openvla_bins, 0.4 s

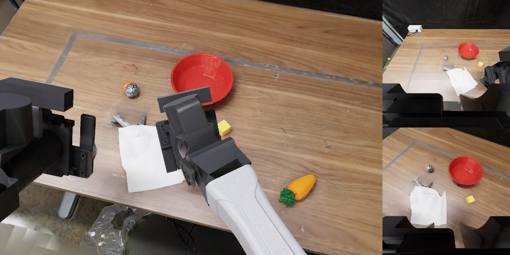R -2 57 692, -16 -16 97, 97 -23 12, 65. L -210 38 579, 14 -34 93, 98 19 -8, 74. Camera 751, 0 -46 -89

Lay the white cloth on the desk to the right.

126 127 135 127 128 128 224 128 128 128 128 128 128 255
